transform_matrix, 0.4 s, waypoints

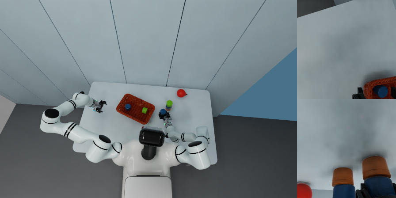R 404 -116 63, 79 17 -58, -22 98 -1, 51. L 350 369 233, 27 -13 -96, 86 -41 30, 61. Camera -123 7 1336, 46 1 -89, 6 -100 2
right matrix: -0.566 -0.219 0.795 0.404 -0.131 0.976 0.175 -0.116 -0.814 -0.005 -0.581 0.063; gripper: 0.051
left matrix: 0.432 0.861 0.269 0.350 0.902 -0.414 -0.125 0.369 0.003 0.296 -0.955 0.233; gripper: 0.061

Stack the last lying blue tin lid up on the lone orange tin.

right matrix: -0.574 -0.216 0.790 0.402 -0.125 0.976 0.177 -0.115 -0.809 0.003 -0.587 0.061; gripper: 0.062
left matrix: 0.431 0.861 0.269 0.350 0.902 -0.413 -0.125 0.369 0.003 0.296 -0.955 0.233; gripper: 0.062
